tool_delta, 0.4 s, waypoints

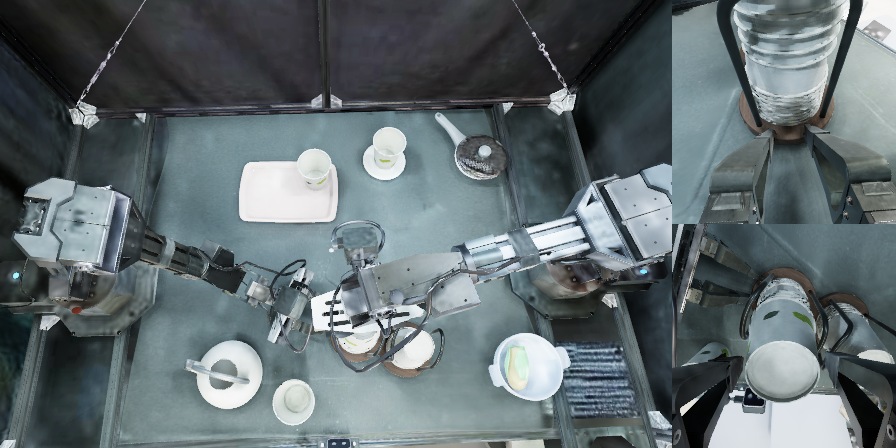R 49 644 66, 1 100 -2, 99 0 11, 61. L -2 815 81, 85 40 -34, -37 1 -93, 25. Camera 838, 1 94 34, 100 -1 0

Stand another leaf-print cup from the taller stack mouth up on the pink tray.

R500499499500501500483 L494501501500498500501
